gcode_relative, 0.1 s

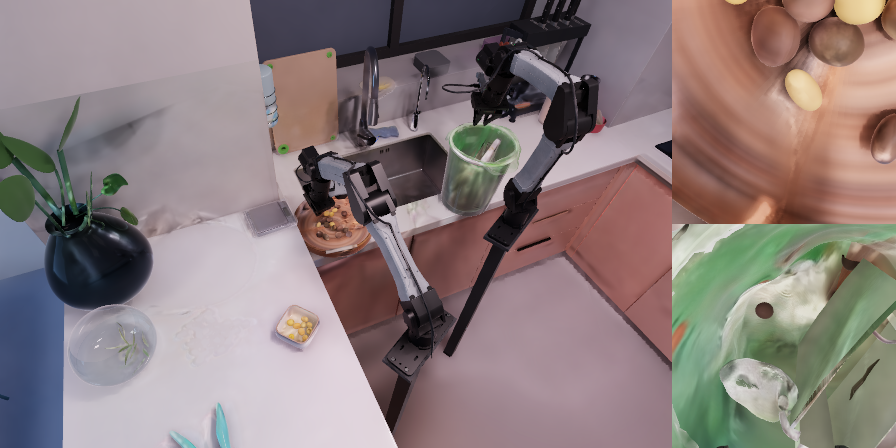R 236 -387 196, 17 -10 -98, -74 -67 -6, 29. L 518 73 -34, 23 -6 -97, -93 29 -24, 29. Camera -139 727 969, 43 -49 -76, -75 -66 0

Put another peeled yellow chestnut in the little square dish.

T1 G91 G1 X0.0 Y0.0 Z0.0 A0.0 B0.0 C0.0 S28.8
T2 G91 G1 X1.6 Y-0.8 Z-4.8 A-0.2 B-0.1 C0.3 S29.1
